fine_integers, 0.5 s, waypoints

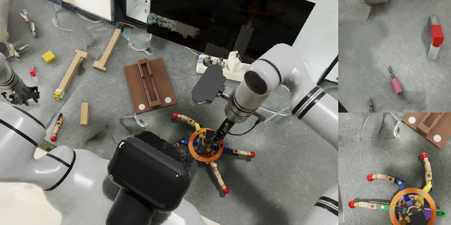R 304 -47 229, -3 9 -100, 100 -5 -3, 47. L 132 549 71, 4 11 -99, 82 -57 -3, 24. Camera 2 -65 1013, 32 19 -93, 51 -86 0
30443,-4673,22940,-22236,-21018,-632,4741,13227,54878,7071,-27154,-14092,-1354,2398

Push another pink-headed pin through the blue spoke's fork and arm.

29767,-2623,22017,-23937,-20062,-274,4804,12427,57076,6437,-26012,-16141,-1496,2316
